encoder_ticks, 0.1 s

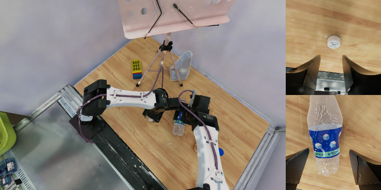R joints 27 116 92 -47 -1 1, 384 -106 70, 29 15 -95, 45 -89 -1, 85. L joints -42 119 93 -65 0 -56, 259 36 52, -1 1 -100, 24 -97 -1, 46. Camera 151 -2 750, 24 23 -94, 69 -73 0
2360,3371,3100,1511,2037,2060,85,1566,3400,3105,1311,2044,1413,46

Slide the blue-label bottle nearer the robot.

2327,3516,3354,1314,1962,2029,86,1566,3400,3105,1311,2044,1413,47
